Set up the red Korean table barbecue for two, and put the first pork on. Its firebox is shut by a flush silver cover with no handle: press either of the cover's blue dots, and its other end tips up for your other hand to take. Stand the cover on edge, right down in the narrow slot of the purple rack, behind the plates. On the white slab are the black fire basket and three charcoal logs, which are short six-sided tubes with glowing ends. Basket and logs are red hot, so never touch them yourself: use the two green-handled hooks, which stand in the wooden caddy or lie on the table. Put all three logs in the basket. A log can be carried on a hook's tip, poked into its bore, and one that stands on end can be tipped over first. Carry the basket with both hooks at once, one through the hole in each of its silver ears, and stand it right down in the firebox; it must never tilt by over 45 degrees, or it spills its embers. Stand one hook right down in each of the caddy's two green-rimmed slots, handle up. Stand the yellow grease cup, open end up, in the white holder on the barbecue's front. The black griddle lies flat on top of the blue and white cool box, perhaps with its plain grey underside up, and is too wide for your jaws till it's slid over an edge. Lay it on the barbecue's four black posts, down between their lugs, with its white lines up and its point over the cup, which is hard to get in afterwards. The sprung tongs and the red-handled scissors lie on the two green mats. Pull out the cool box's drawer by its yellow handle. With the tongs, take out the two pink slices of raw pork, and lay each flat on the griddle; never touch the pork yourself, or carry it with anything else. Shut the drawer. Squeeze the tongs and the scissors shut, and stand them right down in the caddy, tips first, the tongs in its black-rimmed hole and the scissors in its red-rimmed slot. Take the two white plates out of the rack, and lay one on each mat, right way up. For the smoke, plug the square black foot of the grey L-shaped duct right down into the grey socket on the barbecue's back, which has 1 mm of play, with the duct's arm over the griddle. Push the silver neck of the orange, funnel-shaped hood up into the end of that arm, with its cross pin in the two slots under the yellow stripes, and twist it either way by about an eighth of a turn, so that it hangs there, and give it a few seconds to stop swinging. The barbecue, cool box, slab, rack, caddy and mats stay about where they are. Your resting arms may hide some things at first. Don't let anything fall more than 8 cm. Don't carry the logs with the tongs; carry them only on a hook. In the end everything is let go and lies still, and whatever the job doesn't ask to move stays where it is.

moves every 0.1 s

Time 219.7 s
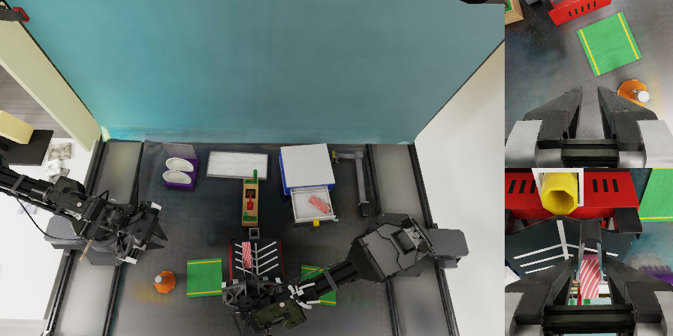C564 R497729276493588548400497491028 L440708295555582483470500404014

R505521498515500499500
R505515498510500499500
R505510498506500498500
R504506499503500498500
R503504499
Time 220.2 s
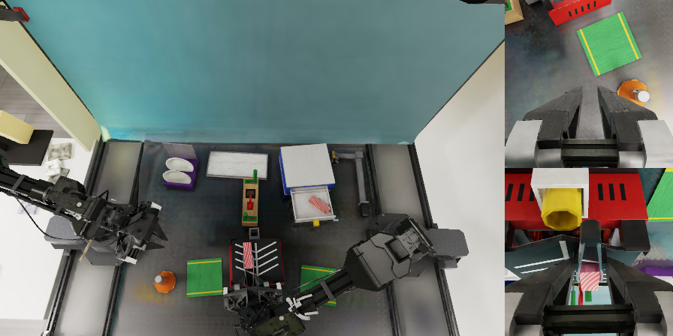C564 R498734276494581559400499491028 L440708295555582483470500404014

R502504499
R502503499
R502503499
R502502499
R502502498
R501502498
R501502499
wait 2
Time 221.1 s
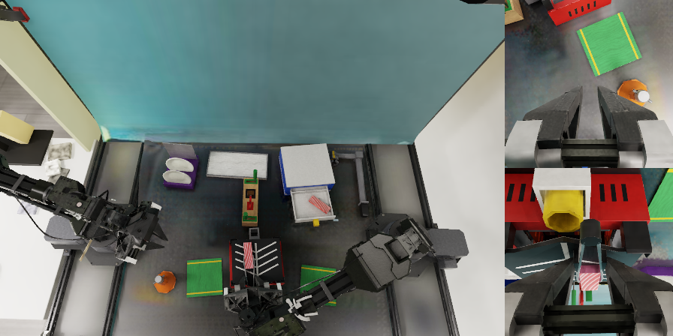C564 R498734276494580560400499491028 L440708295555582483470500404014

R501501500500500500514
hold
R501501500500500500496
R500500502500500500490
R500500503500500500494
